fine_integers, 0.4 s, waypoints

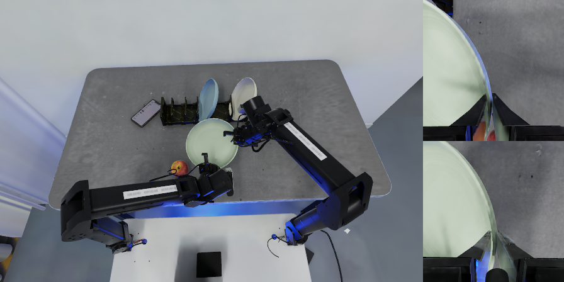R 301 -113 175, 23 36 -90, 5 -93 -36, 6. L 216 -18 135, 69 -19 -69, -71 -6 -70, 5. Camera -96 -18 889, 49 0 -87, -3 -100 -1
30125,-11304,17470,-27504,-58,-3396,587,21569,-1778,13506,-18045,18383,-9422,460

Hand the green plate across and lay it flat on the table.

30209,-11479,17383,-27615,-27,-3410,22,21619,-1785,13582,-17952,18344,-9502,3020
